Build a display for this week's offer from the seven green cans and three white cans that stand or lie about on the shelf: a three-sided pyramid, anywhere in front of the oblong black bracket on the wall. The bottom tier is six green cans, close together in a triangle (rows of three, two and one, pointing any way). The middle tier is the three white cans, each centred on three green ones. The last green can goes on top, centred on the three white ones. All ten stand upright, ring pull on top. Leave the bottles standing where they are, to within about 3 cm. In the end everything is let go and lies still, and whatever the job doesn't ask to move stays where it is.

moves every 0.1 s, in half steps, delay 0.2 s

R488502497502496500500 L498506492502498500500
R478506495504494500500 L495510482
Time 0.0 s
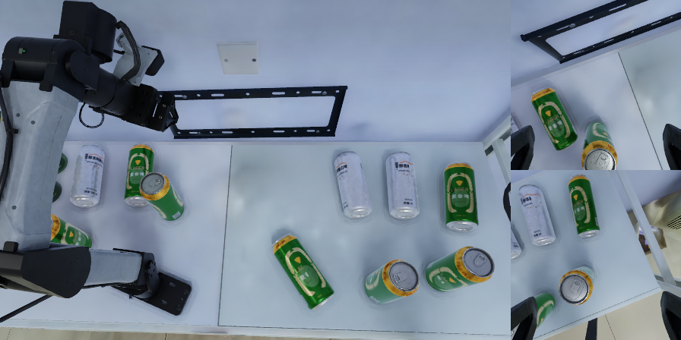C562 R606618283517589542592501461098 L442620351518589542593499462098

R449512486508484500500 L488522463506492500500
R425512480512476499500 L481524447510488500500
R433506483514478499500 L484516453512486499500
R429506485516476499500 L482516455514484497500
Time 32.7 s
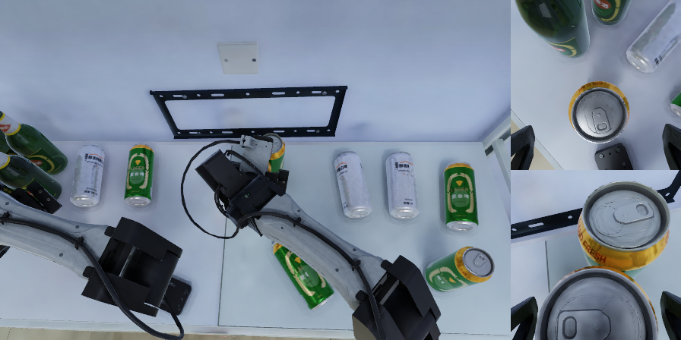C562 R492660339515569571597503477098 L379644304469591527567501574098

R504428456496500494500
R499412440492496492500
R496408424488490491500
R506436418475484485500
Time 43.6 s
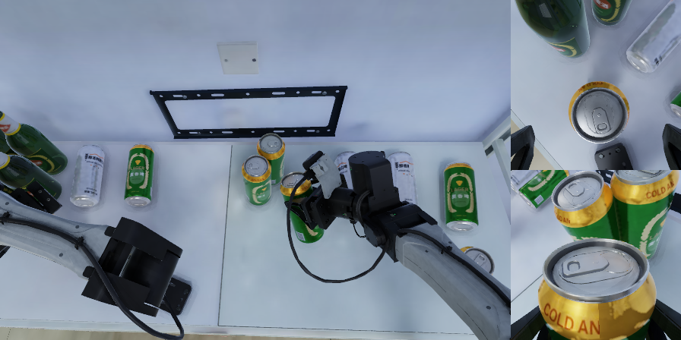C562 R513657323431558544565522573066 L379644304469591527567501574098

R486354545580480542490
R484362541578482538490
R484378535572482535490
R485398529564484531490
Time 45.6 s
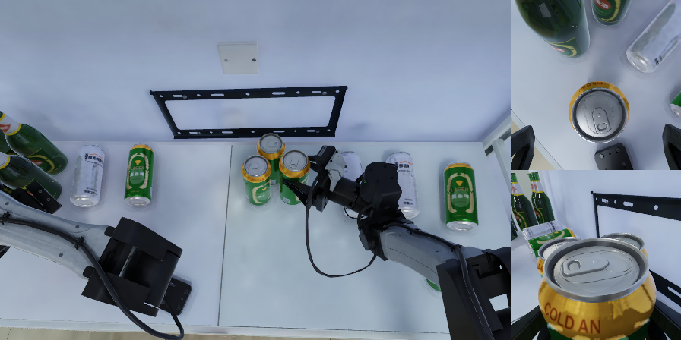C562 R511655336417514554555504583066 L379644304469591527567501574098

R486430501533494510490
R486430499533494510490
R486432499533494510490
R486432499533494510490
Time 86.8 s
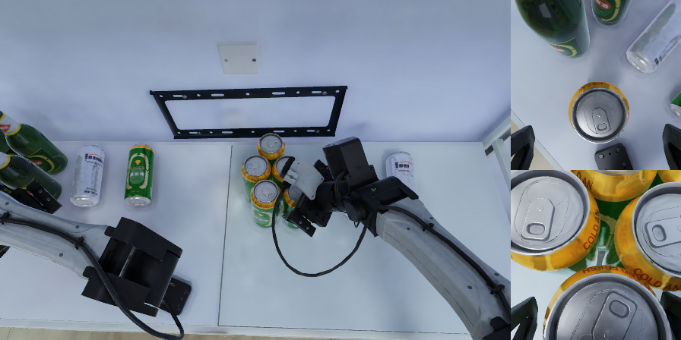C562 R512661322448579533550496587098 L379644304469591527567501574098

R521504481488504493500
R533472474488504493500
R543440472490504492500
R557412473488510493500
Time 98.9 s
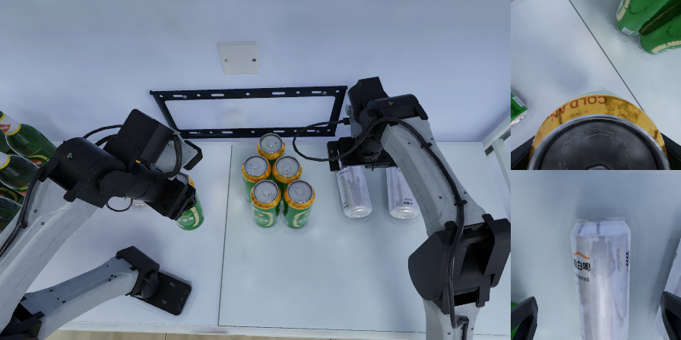C562 R549668345501599516600498504098 L454645317523594526579498438066

L588456534525528483490
L590466534523526483490
L584472536523524483490
L580476534523522483490
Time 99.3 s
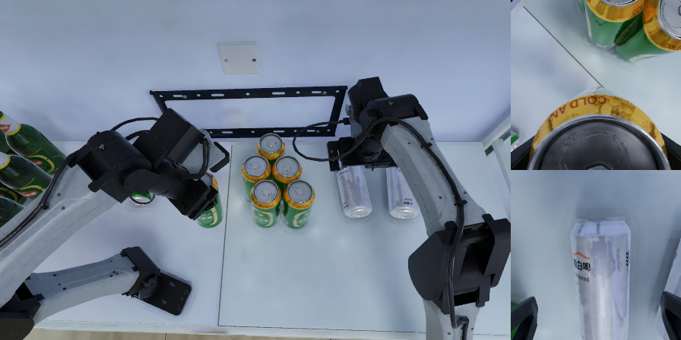C562 R549668345501599516600498504098 L464646318527593524568499427066

L568484533521516483490
L554492531519510483490
L539498528515504485490
L535498524515504487490
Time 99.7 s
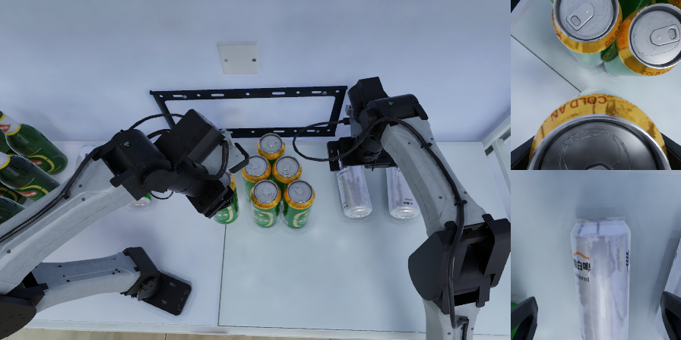C562 R549668345501599516600498504098 L473647320531592524561500420066

L533492524515504487490
L533486526515502487490
L531484527515502487490
L531486527513500487490
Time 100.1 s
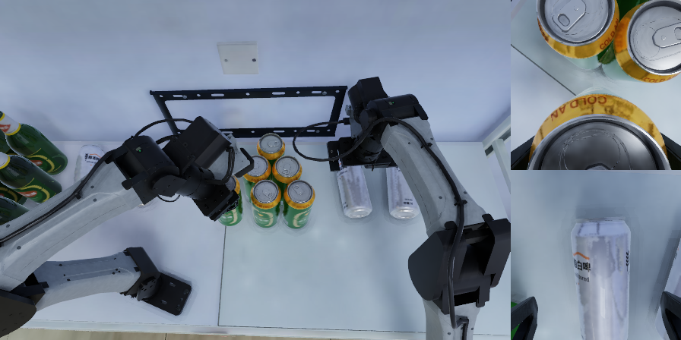C562 R549668345501599516600498504098 L474652320532592524559500419066

L531488525513500487490
L529486523513500487490
L527480523513500485490
L525474523513500485490
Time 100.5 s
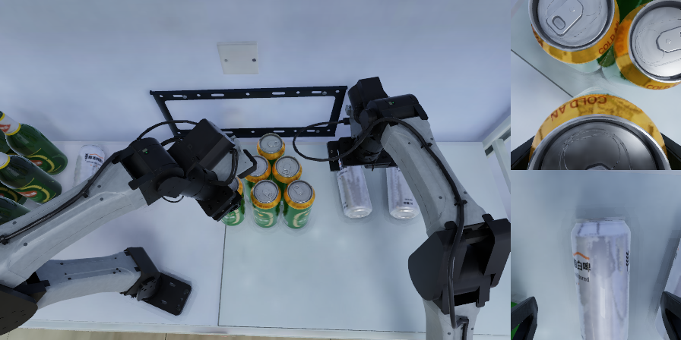C562 R549668345501599516600498504098 L475654321532592524559501419066

L523470523513500485490
L523470523513500485490
L523470521513500487490
L523472521513500487490
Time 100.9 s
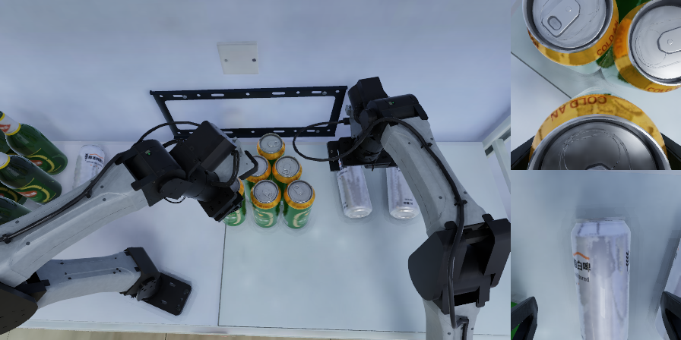C562 R549668345501599516600498504098 L476655321532592524558501419066

L521472521513500487490
L521472521511500487490
L529480527513500485490
L538486530517500481490
L540498530517502481490
L542504530515502483490
L539500528515502483490
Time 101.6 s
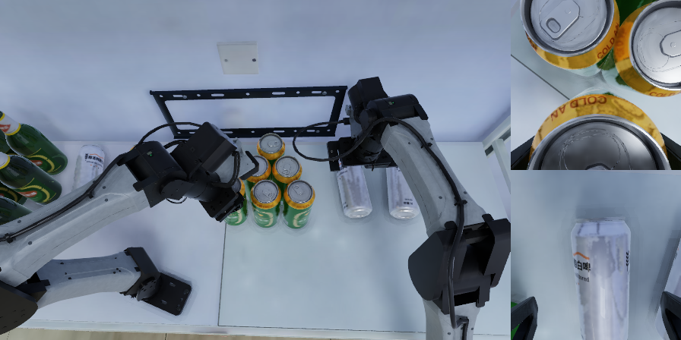C562 R549668345501599516600498504098 L477656321533591525558501419066

L539496528515502483490
L537488526515502483490
L535484526515502483490
L531484525513500485490
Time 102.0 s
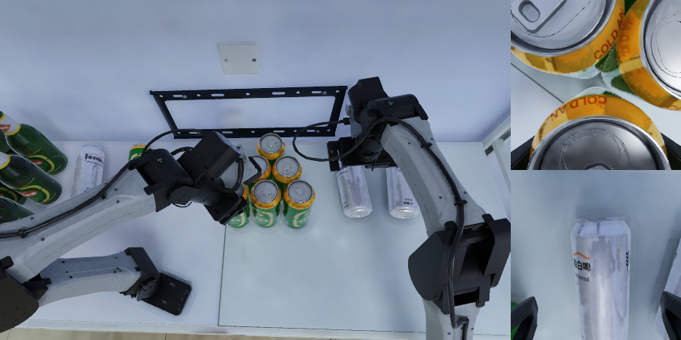C562 R549668345501599516600498504098 L478662321533591525558501418066

L527488523513500485490
L515500513508500494490
L504512504502500500490
L504512504502500500533
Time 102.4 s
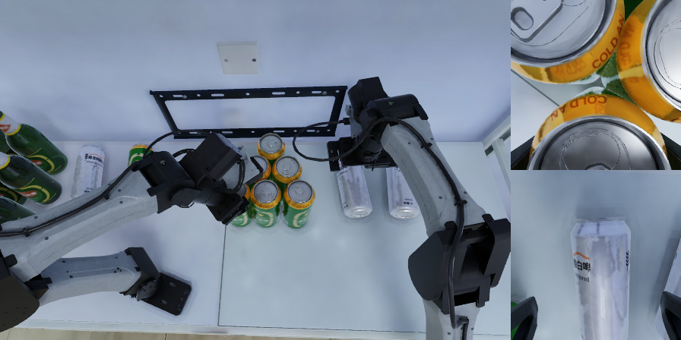C562 R549668345501599516600498504098 L479663322535590526558501418066

L504510504502500500533
L502510502502500500528
L502504504
L502504504
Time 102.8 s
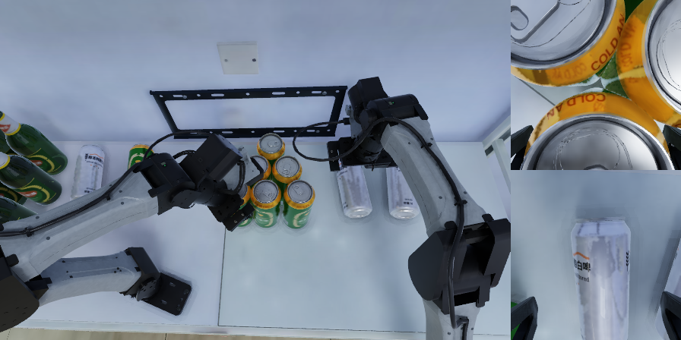C562 R549668345501599516600498504098 L479664322535590526557501418097

L500504502
L500504502
L496492500
L494480496
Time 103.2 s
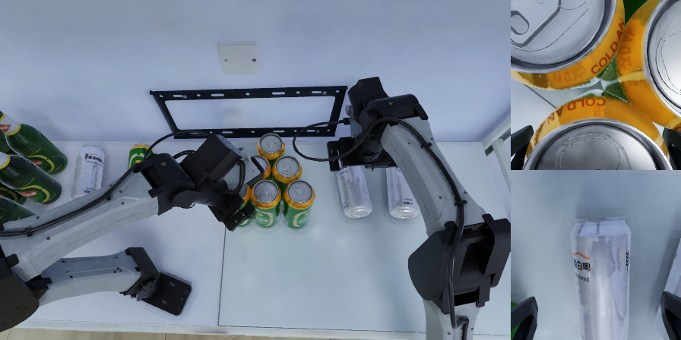C562 R549668345501599516600498504098 L479664323536590527557501418098

L488450491
L483420487
L473396487500496502500
L459396486496494504500
L432426493489486511500
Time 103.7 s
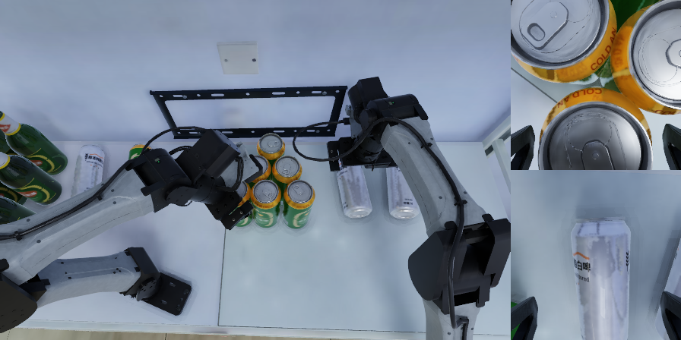C562 R549668345501599516600498504098 L479657322536589527557501418098

L410454500481478515500
L408474500481478517500
L410486500479480515500
L414494504481480513500
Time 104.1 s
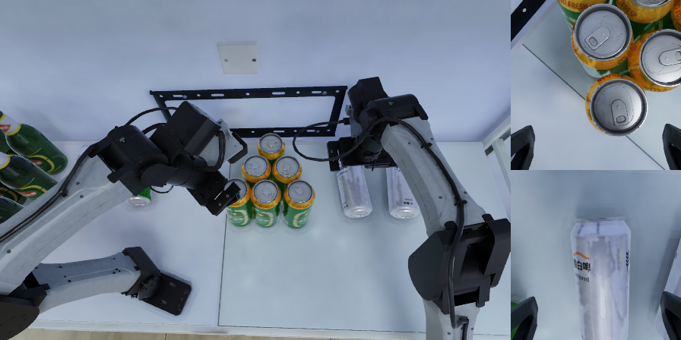C562 R549668345501599516600498504098 L471644324532590528565500424098

L410498512481478511500
L413502514481478511500
L417504518483480511500
L419504518482480509500
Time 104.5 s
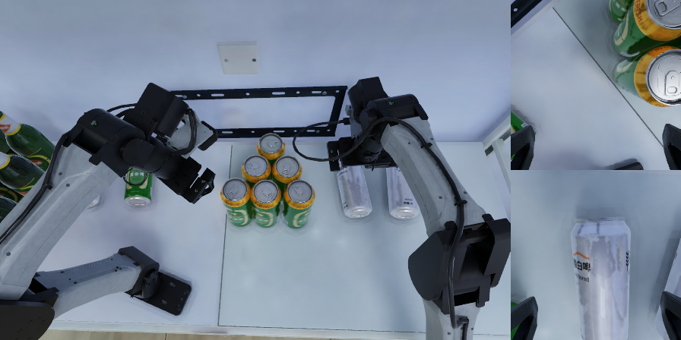C562 R549668345501599516600498504098 L456643328522594525577499437098

L446502509486490507500
L446502509488490507500
L441502513488488507500
L421506522486480509500
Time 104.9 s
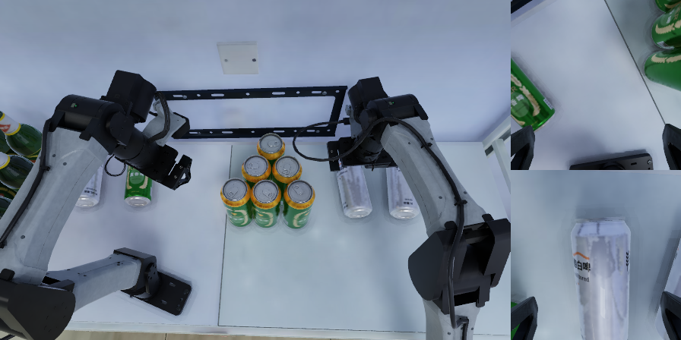C562 R549668345501599516600498504098 L444645332515597521586498448098

L441502517490486506500
L441504515490488508500
L433504517490484508500
L417506524489478511500
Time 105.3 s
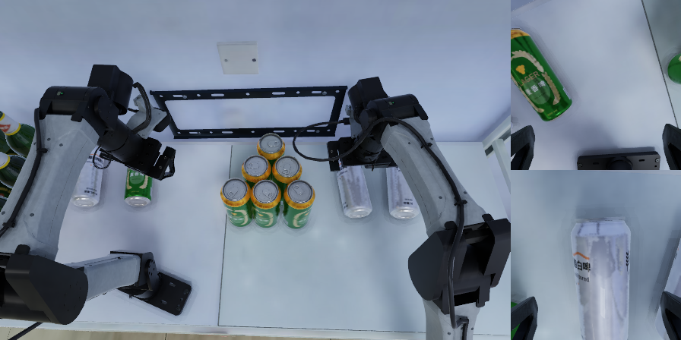C562 R549668345501599516600498504098 L434646336510598517591498459098

L435506517490484510500
L437506517490486510500
L431504521492484510500
L415506530491478512500
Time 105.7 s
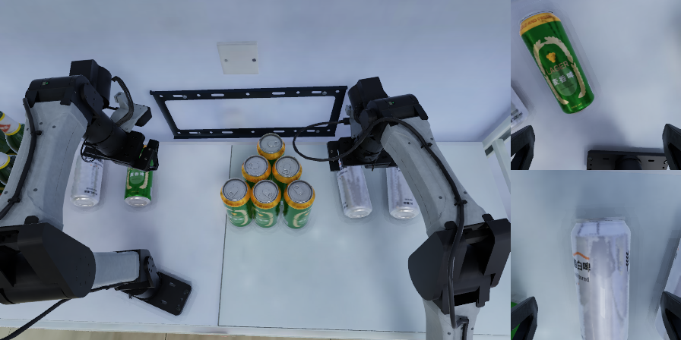C562 R549668345501599516600498504098 L424648340505599513595499470098

L433506523492486510500
L433508523492486510500
L427508524494484510500
L413510530493480512500
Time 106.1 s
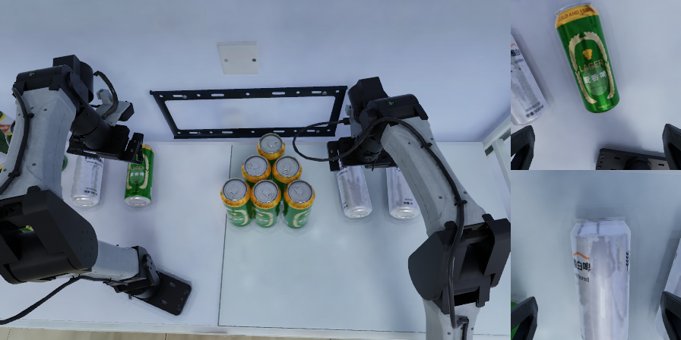C562 R549668345501599516600498504098 L413651344499600509598502481098

L431508523495484512500
L433510523495486512500
L427510522493484512500
L413514526493478512500
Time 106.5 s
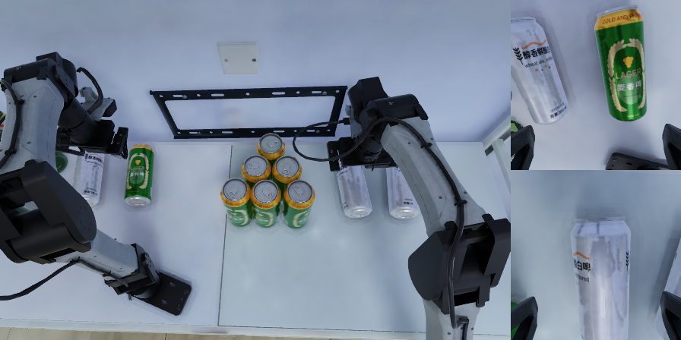C562 R549668345501599516600498504098 L402653348494600506599506490098

L429514519493482512500
L433520517493482512500
L435522517495482512500
L431524517494482510500
